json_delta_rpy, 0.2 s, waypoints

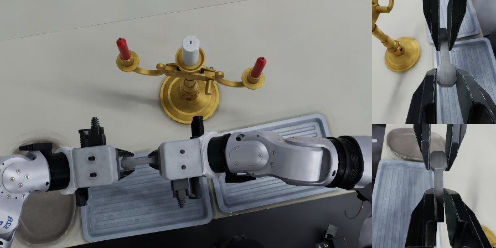R 252 75 149, 18 81 -56, 98 -8 19, 9. L 255 117 152, 5 -77 -64, -98 8 -17, 18. Camera 142 50 822, 22 -4 -97, -19 -98 0

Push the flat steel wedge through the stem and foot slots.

{"right": {"position": {"x": 0.1, "y": 0.0, "z": 0.2}, "grip": 0.27}, "left": {"position": {"x": 1.1, "y": 0.0, "z": 0.8}, "rotation": {"roll": 0.0, "pitch": -0.4, "yaw": 0.0}, "grip": 0.06}}
